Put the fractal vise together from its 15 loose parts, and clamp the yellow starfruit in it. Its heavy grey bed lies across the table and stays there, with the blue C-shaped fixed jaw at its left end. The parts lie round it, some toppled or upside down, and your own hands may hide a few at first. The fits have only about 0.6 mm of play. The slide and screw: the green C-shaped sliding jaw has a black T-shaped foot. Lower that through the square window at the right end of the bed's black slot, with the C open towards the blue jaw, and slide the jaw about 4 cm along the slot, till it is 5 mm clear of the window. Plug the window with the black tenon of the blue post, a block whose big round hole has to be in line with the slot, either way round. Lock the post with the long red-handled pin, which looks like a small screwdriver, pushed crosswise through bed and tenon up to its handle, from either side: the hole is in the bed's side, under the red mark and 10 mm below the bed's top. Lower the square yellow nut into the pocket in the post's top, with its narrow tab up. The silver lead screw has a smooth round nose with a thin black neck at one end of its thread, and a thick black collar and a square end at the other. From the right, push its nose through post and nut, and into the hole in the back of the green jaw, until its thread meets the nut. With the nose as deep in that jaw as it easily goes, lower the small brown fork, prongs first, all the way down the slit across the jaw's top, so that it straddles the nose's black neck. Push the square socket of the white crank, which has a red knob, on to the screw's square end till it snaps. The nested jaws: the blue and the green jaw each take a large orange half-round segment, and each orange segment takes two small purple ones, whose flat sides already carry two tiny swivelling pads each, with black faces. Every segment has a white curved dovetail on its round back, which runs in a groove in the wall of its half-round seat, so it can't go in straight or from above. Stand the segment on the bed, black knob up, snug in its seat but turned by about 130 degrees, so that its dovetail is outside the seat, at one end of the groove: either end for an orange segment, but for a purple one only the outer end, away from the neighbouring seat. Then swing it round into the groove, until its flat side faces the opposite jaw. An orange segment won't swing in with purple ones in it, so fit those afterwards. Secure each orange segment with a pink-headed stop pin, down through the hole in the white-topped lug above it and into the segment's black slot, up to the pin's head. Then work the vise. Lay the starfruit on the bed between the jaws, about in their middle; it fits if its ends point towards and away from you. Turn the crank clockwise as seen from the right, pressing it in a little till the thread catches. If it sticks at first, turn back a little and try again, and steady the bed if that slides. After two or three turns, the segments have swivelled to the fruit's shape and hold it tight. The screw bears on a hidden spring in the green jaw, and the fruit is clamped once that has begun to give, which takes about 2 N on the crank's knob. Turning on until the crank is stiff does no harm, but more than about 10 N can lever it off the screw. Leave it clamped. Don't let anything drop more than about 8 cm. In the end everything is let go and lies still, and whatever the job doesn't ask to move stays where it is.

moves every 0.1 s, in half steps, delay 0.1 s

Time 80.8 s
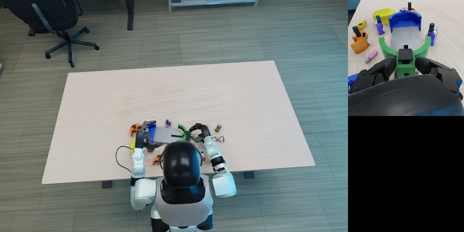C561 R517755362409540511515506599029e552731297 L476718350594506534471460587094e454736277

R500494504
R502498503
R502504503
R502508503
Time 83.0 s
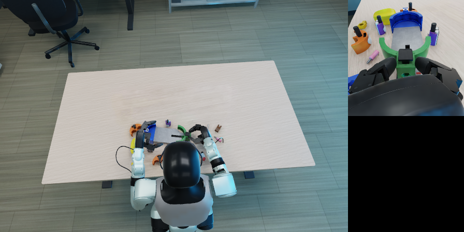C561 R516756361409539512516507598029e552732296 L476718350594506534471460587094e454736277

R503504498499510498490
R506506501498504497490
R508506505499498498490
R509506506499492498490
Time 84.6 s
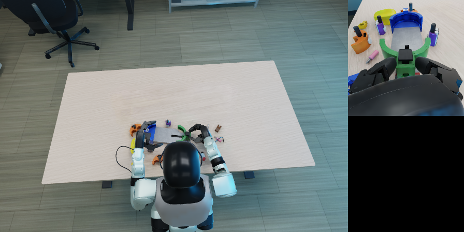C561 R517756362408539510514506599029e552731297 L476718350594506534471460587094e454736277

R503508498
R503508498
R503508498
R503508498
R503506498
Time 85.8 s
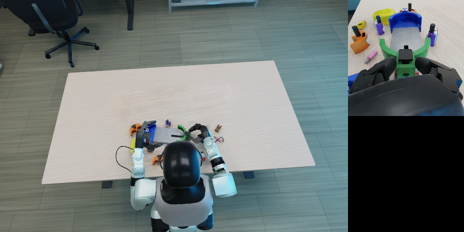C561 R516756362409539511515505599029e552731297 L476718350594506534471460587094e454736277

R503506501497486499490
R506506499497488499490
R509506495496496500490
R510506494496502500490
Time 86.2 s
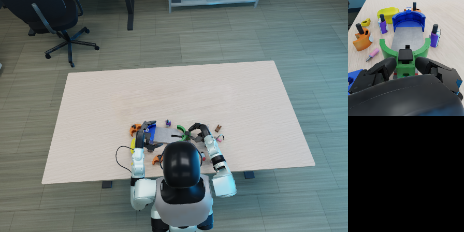C561 R517756363408540505507505600029e553731299 L476718350594506534471460587094e454736277

R509504492496510500490
R508504490497516502490
R505502492498520501490
R500502493497518499490
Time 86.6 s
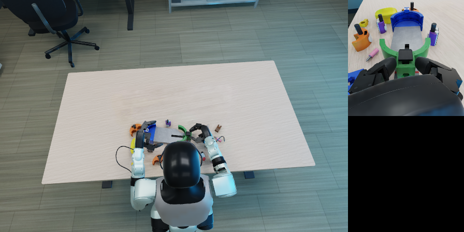C561 R518756362409539510513505599029e553731297 L476718350594506534471460587094e454736277

R497504495497514499490
R494504494497510499490
R493504497497502499490
R492504498497496499490
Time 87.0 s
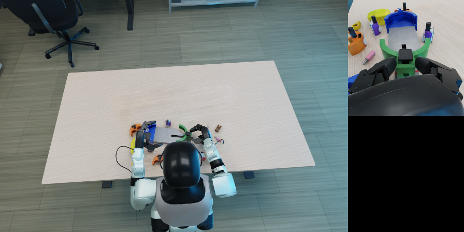C561 R517756362410539518522505597029e551732295 L476718350594506534471460587094e454736277

R494506499497488499490
R499506498497482499490
R501506497497486499490
R500506496497494502490
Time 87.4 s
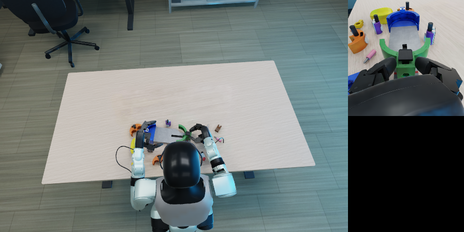C561 R517756362409540513517505599029e551732296 L476718350594506534471460587094e454736277

R498506497
R498504497
R500506496
R497504495
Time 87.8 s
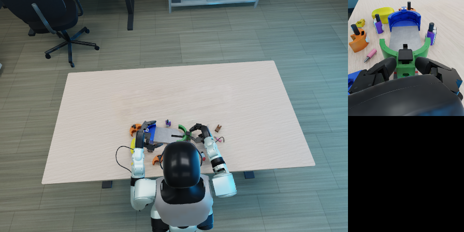C561 R517756362409540512515504599029e552731296 L476718350594506534471460587094e454736277

R500506496
R500506496
R498496497
R498488497
R498466497498498501490
R496444500504498502490
R501432506512498500490
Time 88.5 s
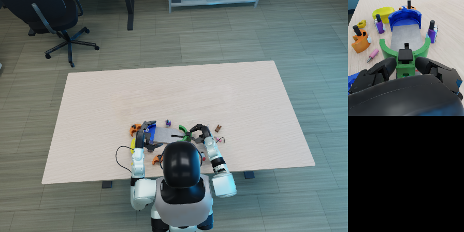C561 R518755361410542512516508598029e553731296 L476718350594506534471460587094e454736277

R507430512517500497490
R528448515520504487490
R541462517523508481490
R558476518530510472490
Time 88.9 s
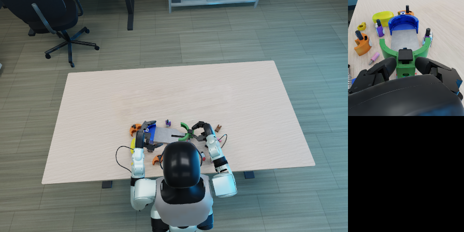C561 R521748362412545515518503598029e555731296 L476718350594506534471460587094e454736277

R565482518532512468490
R568482515533508466490
R565482514535506465490
R566480511533504463490
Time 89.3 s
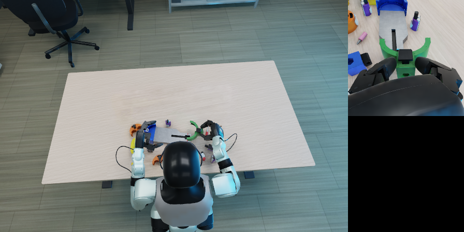C561 R533748364424559527524486596029e560729293 L476718350594506534471460587094e454736277

R562480509532502461490
R561478504531500459490
R558476502530500458490
R554474500530496458490
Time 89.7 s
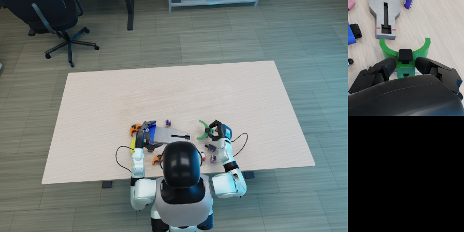C561 R545749363440571538521468592029e566727289 L476718350594506534471460587094e454736277

R548472498529494459490
R543470497527490460490
R537472496524490462490
R535472495522488460490
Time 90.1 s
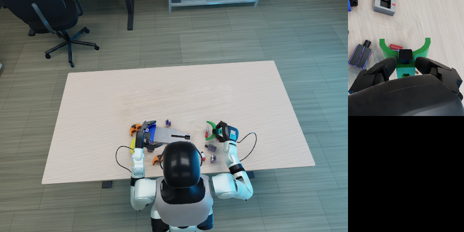C561 R554747362457578545508454588029e571724286 L476718350594506534471460587094e454736277

R532474492521486459490
R529474489520482457490
R526474489519480458490
R520476487517478459490
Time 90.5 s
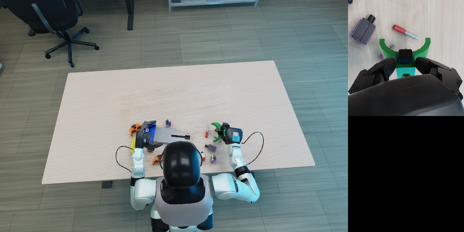C561 R561746359474584548489448585029e575720283 L476718350594506534471460587094e454736277

R518478487515478460490
R517482485514476461490
R516486483511474460490
R513490480506472461490
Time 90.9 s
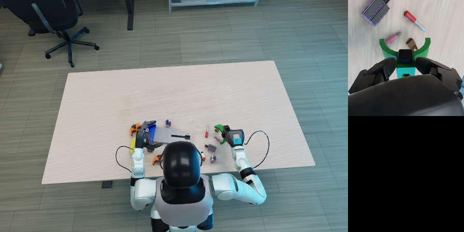C561 R565746355487586550466449579029e579715280 L476718350594506534471460587094e454736277

R513494480505472462490
R511496477503472463490
R509500476501470464490
R510502475498470466490
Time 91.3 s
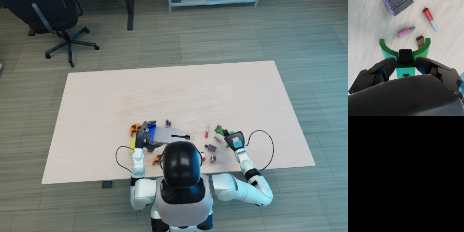C561 R568746350499588548444460572029e583709279 L476718350594506534471460587094e454736277

R508504474496470467490
R512508469493470466490
R513508471493472469490
R507502481495478480490
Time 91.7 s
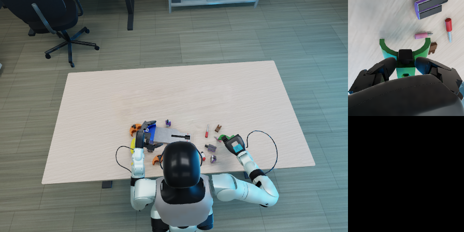C561 R570749344509589545425477562029e585703278 L476718350594506534471460587094e454736277

R506500487495484484490
R506502487496486486490
R509502488496486486490
R505500490495486489490
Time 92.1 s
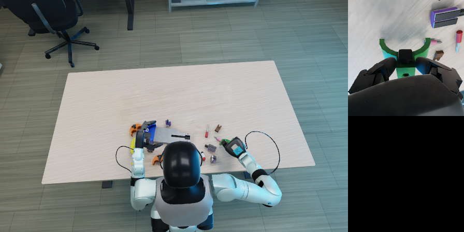C561 R571750341514590542418487556029e586699278 L476718350594506534471460587094e454736277

R506500491496488490490
R508500490496490490490
R509500492495492489490
R509498495496492490490
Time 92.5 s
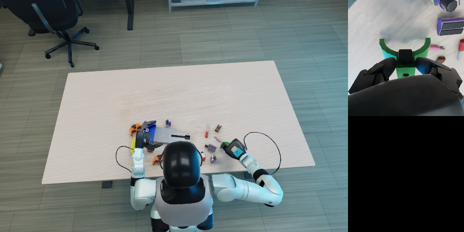C561 R572751338516590540414493550029e586697278 L476718350594506534471460587094e454736277

R504496500499496494490
R503496501
R502494503
R503494505
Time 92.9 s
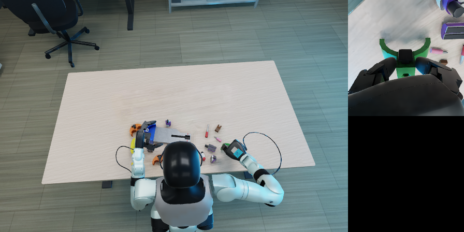C561 R573752337518590539413497549029e587696278 L476718350594506534471460587094e454736277

R501494506
R501494506
R501494506
R500494504
R502496503
hold
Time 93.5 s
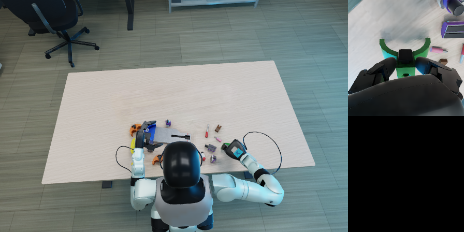C561 R573751338519590539413497548029e587696278 L476718350594506534471460587094e454736277

hold
hold
R501502502500498500490
R501506502498498501490
R501512502497498502490
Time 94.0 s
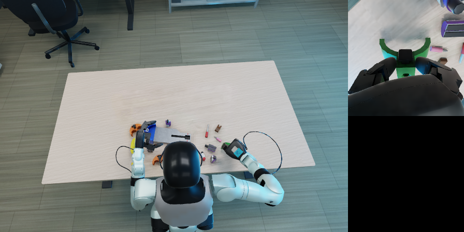C561 R573751338519590540412497548029e587696279 L476718350594506534471460587094e454736277

R501520497492498503490
R499520498492498503490
R500520496494498501490
R500520496494498501490
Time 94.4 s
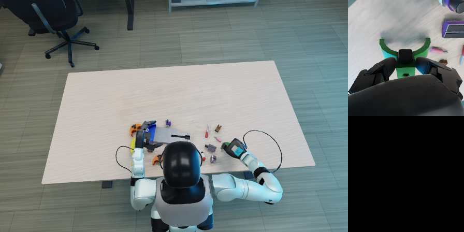C561 R573753339517591538412497547029e587698280 L476718350594506534471460587094e454736277

R500516496
R500514496
R499508494498500501517
R498506497500500500517
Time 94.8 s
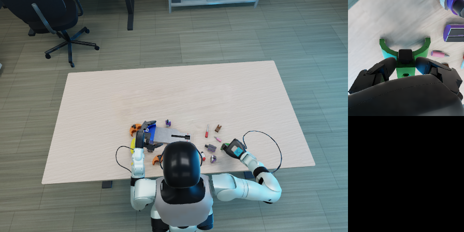C561 R573755339517592536411498546029e586699281 L476718350594506534471460587094e454736277

R496504498500500500514
R496504498498500501508
R498504497498500501506
R499502498498500501505
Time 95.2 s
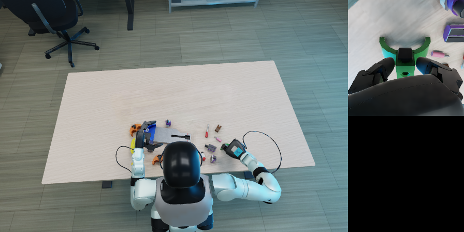C561 R573755339517592537411498546034e586699281 L476718350594506534471460587094e454736277

R499502498500500500505
R499502498500500500505
R500500500500500500505
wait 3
R501494497
R500488496
R496474493
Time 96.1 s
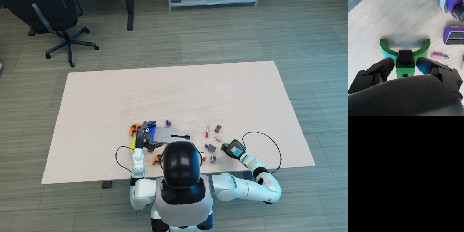C561 R573755338517592536411498546035e586699280 L476718350594506534471460587094e454736277

R491460494
R491462496
R492466503
R495480508
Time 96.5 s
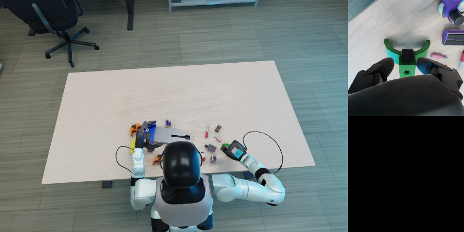C561 R572751335517592535411500545035e587694279 L476718350594506534471460587094e454736277

R499488506
R499494506
R500496504
R500496504
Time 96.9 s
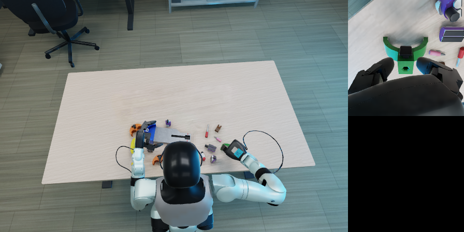C561 R572749336517592536411499545035e587692279 L476718350594506534471460587094e454736277

R500496504
hold
hold
hold
hold
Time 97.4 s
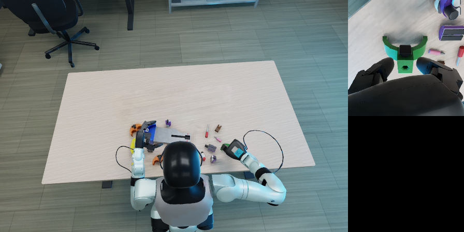C561 R572749336517592536411498546035e587692279 L476718350594506534471460587094e454736277

R503492508504502500500
R504484514507502500500
R510468536519506500500
R515456552529510501500
R522442562538512500512
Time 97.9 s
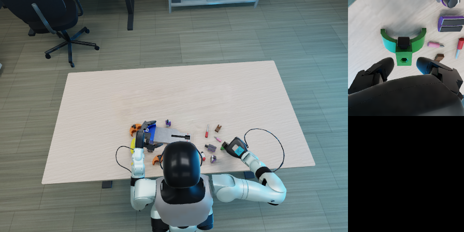C561 R573745340518589542412495547036e587692279 L476718350594506534471460587094e454736277

R525438560540514501512
R528430560543516501510
R530424559543516501508
R532418555543518501506
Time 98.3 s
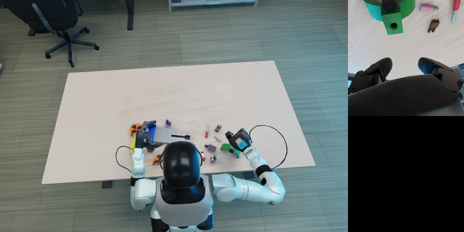C561 R577735351521577560416482552041e587694279 L476718350594506534471460587094e454736277

R534416552544518503506
R537414541545520505505
R540412534544520503505
R541410529544520503500
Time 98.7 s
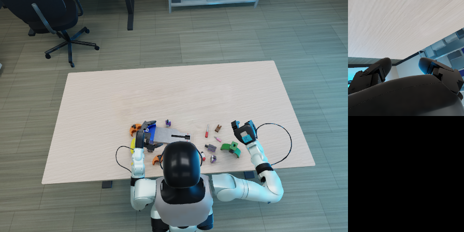C561 R582721359527560575422468554043e587697280 L476718350594506534471460587094e454736277

R540410527544518506500
R542412519544520506500
R545414512542520507500
R546420502542520507500
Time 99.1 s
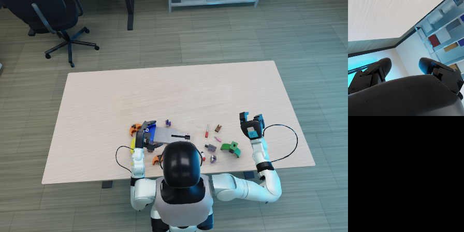C561 R588706363535541585430452552043e586699281 L476718350594506534471460587094e454736277

R547424497540520508500
R548426489540522508500
R549422488540522508500
R552422485541522510500
